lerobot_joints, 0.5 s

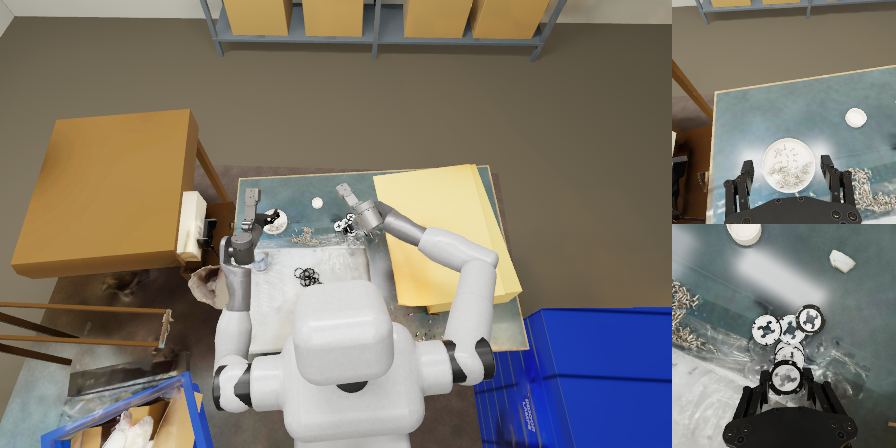R joints 63 27 -81 -79 108 52 -44, 521 -71 49, 33 15 -93, 43 -90 0, 36. L joints -14 18 6 -102 -24 60 4, 571 220 140, 80 -14 -59, -17 -99 1, 72. Camera -84 20 1268, 46 -3 -89, -10 -99 -2
{"right_j1.pos": 63.0, "right_j2.pos": 26.9, "right_j3.pos": -80.5, "right_j4.pos": -78.6, "right_j5.pos": 108.3, "right_j6.pos": 52.4, "right_j7.pos": -44.1, "right_grip.pos": 50, "left_j1.pos": -14.1, "left_j2.pos": 17.5, "left_j3.pos": 6.2, "left_j4.pos": -102.5, "left_j5.pos": -24.2, "left_j6.pos": 60.0, "left_j7.pos": 4.0, "left_grip.pos": 100}

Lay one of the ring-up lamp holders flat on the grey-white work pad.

{"right_j1.pos": 65.1, "right_j2.pos": 33.7, "right_j3.pos": -85.6, "right_j4.pos": -92.4, "right_j5.pos": 107.6, "right_j6.pos": 52.7, "right_j7.pos": -41.1, "right_grip.pos": 36, "left_j1.pos": -14.1, "left_j2.pos": 17.5, "left_j3.pos": 6.2, "left_j4.pos": -102.5, "left_j5.pos": -24.2, "left_j6.pos": 60.0, "left_j7.pos": 4.0, "left_grip.pos": 100}
